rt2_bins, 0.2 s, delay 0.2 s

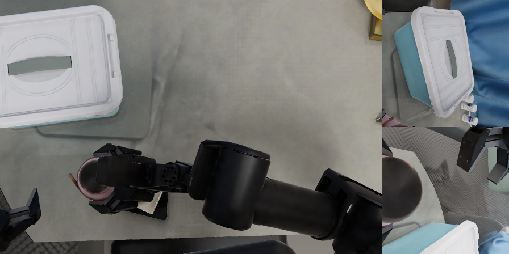R 252 183 173, 13 80 -59, 99 -16 0, 83. L 260 329 229, 79 -21 -57, -27 -96 -2, 107. Camera 158 17 1092, 18 -2 -98, -12 -99 0

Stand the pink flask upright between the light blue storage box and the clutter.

0 128 128 128 128 128 128 156 128 128 128 128 128 128 0
